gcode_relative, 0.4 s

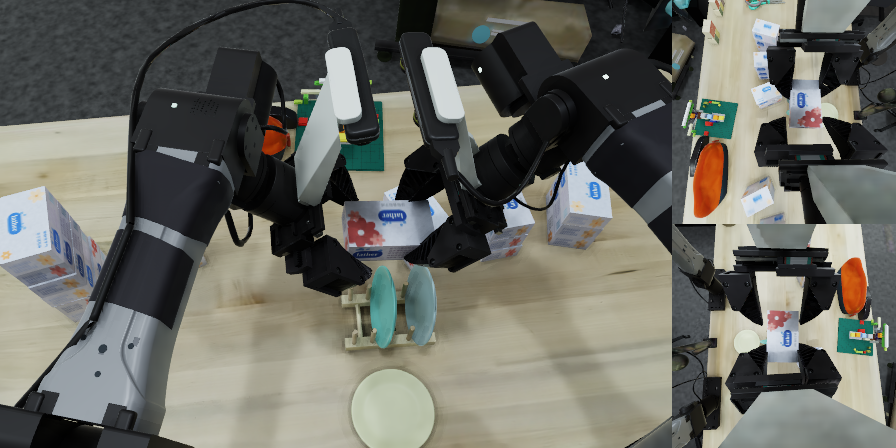R 301 -20 234, -2 64 -77, 100 3 -1, 55. L 300 32 239, -2 -67 -74, -100 -1 3, 80. Camera 19 90 768, 49 -5 -87, -11 -99 0

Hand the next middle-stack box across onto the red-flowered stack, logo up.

T1 G91 G1 X12.5 Y-56.9 Z-8.5 A-1.1 B0.2 C-14.7 S41.8
T2 G91 G1 X7.5 Y65.1 Z-12.2 A-1.1 B-0.3 C16.4 S81.0
